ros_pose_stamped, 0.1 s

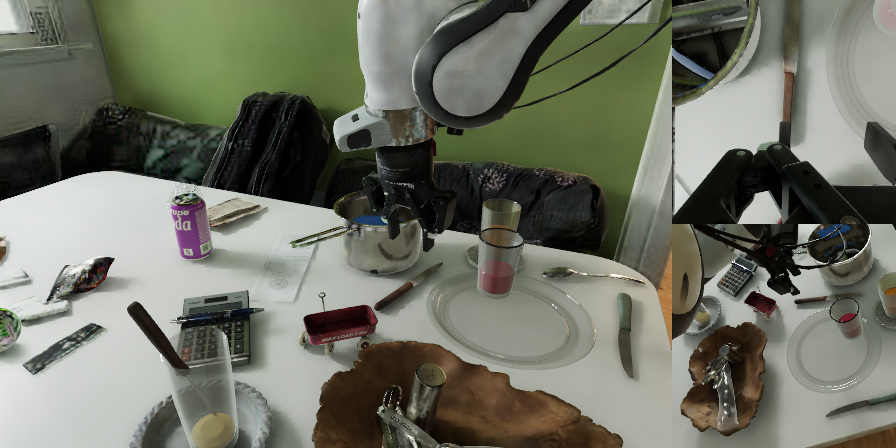R 617 110 124, 5 -20 -98, -99 -15 -2, 58. Camera 229 557 428, 71 -56 -43, -63 -78 -3
pose: {position: {x: 0.6170, y: 0.1098, z: 0.1236}, orientation: {x: 0.754, y: -0.649, z: 0.084, w: 0.061}}
gripper: {position: 0.0579}

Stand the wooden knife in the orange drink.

pose: {position: {x: 0.6352, y: 0.1263, z: 0.0967}, orientation: {x: 0.738, y: -0.662, z: 0.096, w: 0.088}}
gripper: {position: 0.0583}
